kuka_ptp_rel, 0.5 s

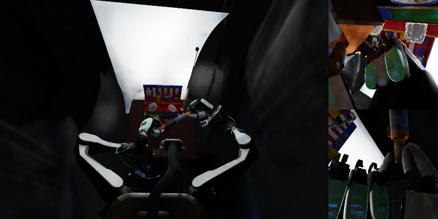R joints -48 -57 93 -21 72 41, 442 -176 235, -41 81 41, -91 -36 -20, 13, tips 47 91 66, 47 53 70, 21 76 6, 35 74 -11, 48 72 -25. L joints 41 -73 42 -58 -71 68, 406 -10 105, 22 -96 -16, 98 21 3, 20, tips 31 -93 72, 31 -46 74, 20 -73 13, 36 -71 1, 49 -73 -16. Camera -101 -20 1123, 54 0 -84, 0 -100 1

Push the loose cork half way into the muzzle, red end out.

R: PTP_REL {A1 -0.40, A2 -0.85, A3 -1.42, A4 1.56, A5 -0.50, A6 -2.60}
R: GRIP(0.0)
L: GRIP(0.0)
